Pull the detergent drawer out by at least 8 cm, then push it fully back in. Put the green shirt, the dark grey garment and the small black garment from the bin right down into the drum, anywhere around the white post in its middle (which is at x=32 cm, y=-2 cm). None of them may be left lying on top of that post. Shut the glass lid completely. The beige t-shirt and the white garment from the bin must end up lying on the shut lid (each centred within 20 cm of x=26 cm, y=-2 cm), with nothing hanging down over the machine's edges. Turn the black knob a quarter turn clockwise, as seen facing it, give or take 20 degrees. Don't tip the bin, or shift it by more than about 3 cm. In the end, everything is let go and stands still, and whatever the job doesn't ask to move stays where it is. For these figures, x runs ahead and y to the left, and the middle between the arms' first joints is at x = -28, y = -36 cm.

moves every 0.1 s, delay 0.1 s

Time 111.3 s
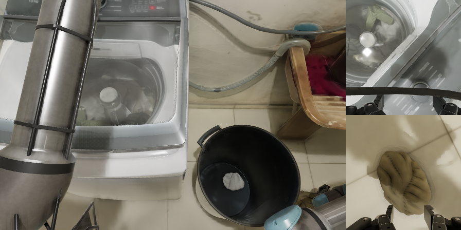C566 R696853277499600500453499412052 L438614387497595530433476570079

R503541498 L499500384501473497500
R502541498 L498504383503474497500
R502541499500498500500 L498507383504474496500
R502540499 L497509383505475496500
R502538499 L497511384507476495500
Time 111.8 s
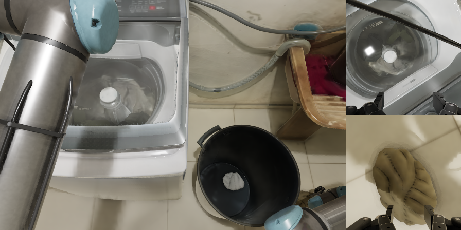C566 R697866277499600500454500411052 L438613352492595530416478549079

R501536499 L496513384508476494500
R501532499 L495515385509477493500
R501529499 L494516385509478492500
R501524499 L492518386510480490500
R501520499 L490520387510481489500
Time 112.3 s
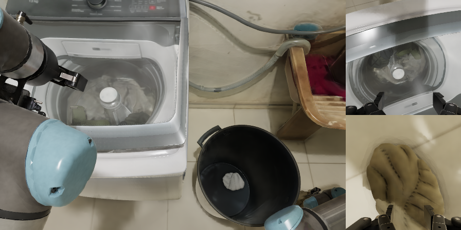C566 R697876277499600500455500411052 L437616317490593536405481525079

R501516499 L487522390511484487500
R501513499 L485523394510485486500
R501512499 L484523409509489486500
R500511499 L483521423507491486500
R500508499 L487516448505494490500
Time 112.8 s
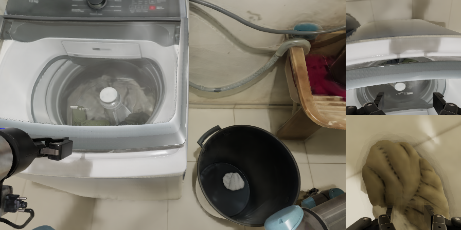C566 R697881277499600500455500411052 L434621284496589545401492507079

R500505499 L491511468503496493500
R501503499 L494507483502498496500
L497504492
L498502496
L499501498
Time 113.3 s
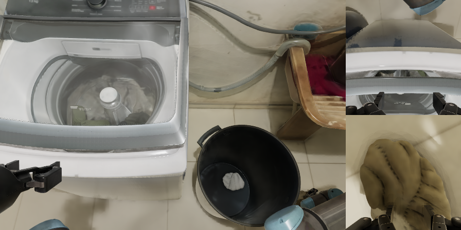C566 R697883277499600500455500411052 L431625274500588548400499502079

hold
hold
hold
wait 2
R500501501
R500502501
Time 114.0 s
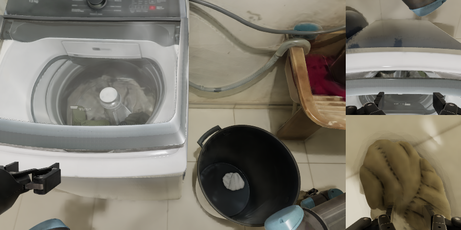C566 R697883276499600500455500411052 L431625274501588548400499502079

R500503501
R500503501
R499503500
R499503500
R499503500
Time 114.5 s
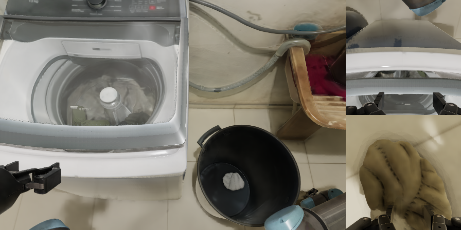C566 R697883276499600500455500411052 L431625274500588548400499502079

R499504500
R499504500
R499504500
R500504501
R500504501
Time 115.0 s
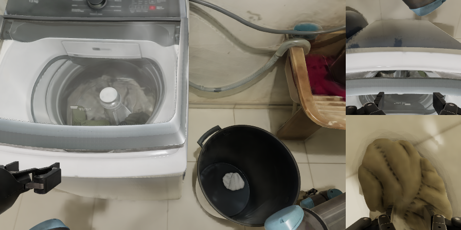C566 R697884276499600500455500411052 L431625274501588548400499502079

R500504501
R500500500
R500500500
R500499500
R499498500
R499497500
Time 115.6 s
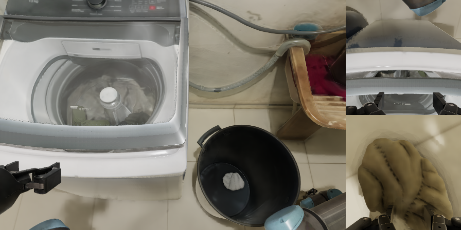C566 R698885277499600500455500411052 L431625274501588548400499502079

R500496500
R501496501
R502496501
R502497501
R502498501
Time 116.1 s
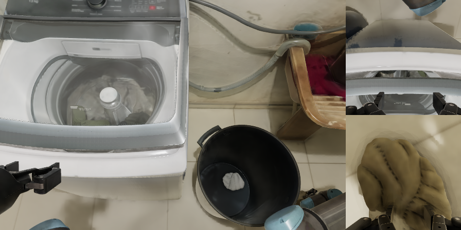C566 R697884276499600500455499411052 L431625274501588548400499502079

R502498501
R502499501
R502499501
hold
hold
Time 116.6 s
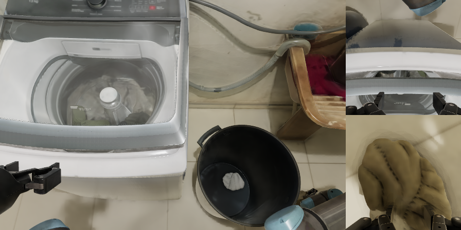C566 R697884276499600500455500411052 L431625274501588548400499502079

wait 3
R500500500500500500483
R500500500500500500483
R499500500500500500465
R499501500500500500465
R499500500500500500461
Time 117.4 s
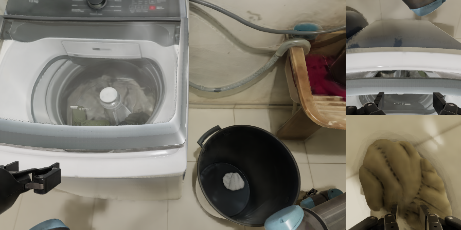C566 R698884277499600500455500411037 L431625274501588548400499502079

R499500500500500500464
R499500500500500500478
R499500500500500500483
R499500500500500500491
R499500500500500500491
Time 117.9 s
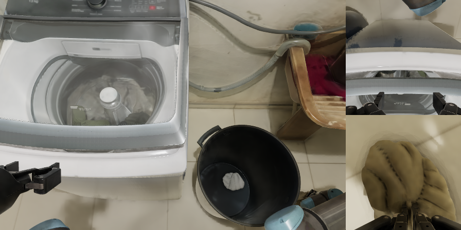C566 R698884277499600500455500411009 L431625274501588548400499502079

R499500500500500500491
R500500500
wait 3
R501493500
R501486500
R501477500
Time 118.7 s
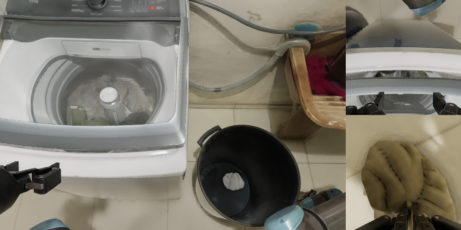C566 R697883277499600500455500411009 L431625274501588548400499502079

R501470500
R500448501
R498428502
R494401505498500501491
R489380508
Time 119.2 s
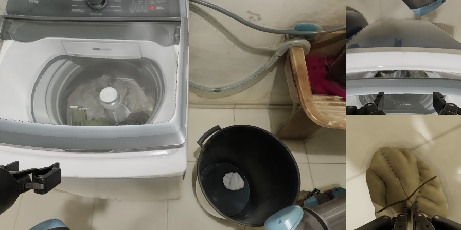C566 R697871277499600500455500411009 L431625274501588548400499502079

R483366512496500502491
R478358514495500502491
R472355517495500502491
R468353518494500502491
R463354520495500501491
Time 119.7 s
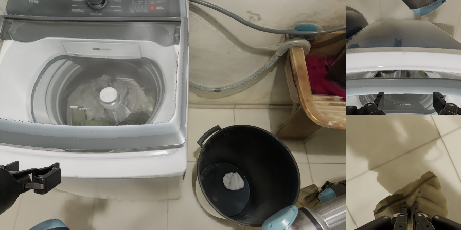C566 R693832281497600496455495411009 L431625274501588548400499502079

R460354520495500501491
R456356521495500500491
R454357521495500499491
R450358522496500498491
R447359522496500497491
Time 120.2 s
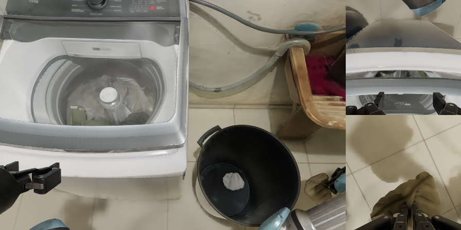C566 R681788287497600491455490411009 L431625274501588548400499502079

R443361521497499497491
R440362521498499496491
R435365520499499496491
R432366520500499496491
R426370520501499497491
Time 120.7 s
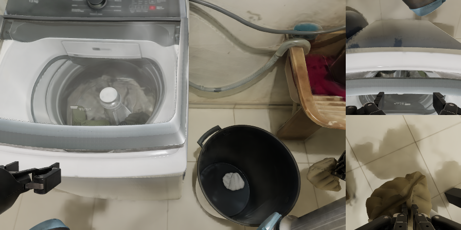C566 R665746295500599488456489411009 L431625274501588548400499502079

R421372520502499497491
R415376521503499498491
R410378522505499499491
R405382523506498501491
R402385523507498502491
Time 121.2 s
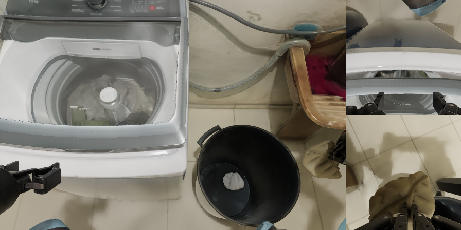C566 R641708302503599490456492410009 L431625274501588548400499502079

R398388523507498503491
R396390522508498503491
R393393522508498504491
R391394522509497505491
R389396521509497506491
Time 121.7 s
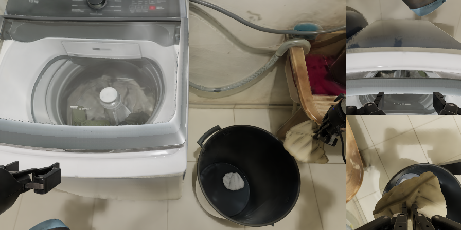C566 R610674309500600498458498409009 L431625274501588548400499502079

R387398521509497506491
R385400520509497507491
R383402520509496508491
R380406519509496508491
R378409519509496509491
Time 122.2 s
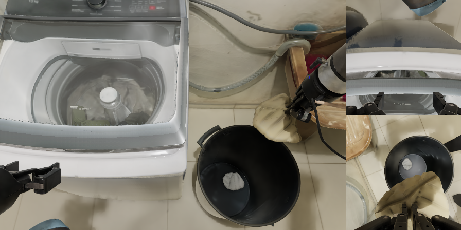C566 R577644316494600507461504408009 L431625274501588548400499502079

R374415519508496509491
R371420519508496510491
R366429519507495510491
R362437519507495511491
R357451518505495511491
